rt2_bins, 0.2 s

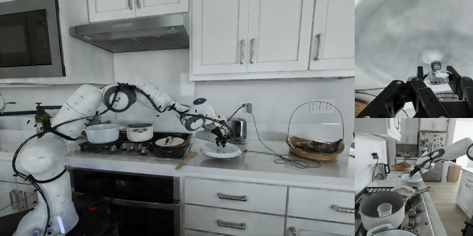R 844 -94 82, 58 11 -81, -18 98 0, 34. Camera 79 -820 398, 52 84 -14, 85 -53 -1

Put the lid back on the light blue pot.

0 124 132 135 128 128 128 254
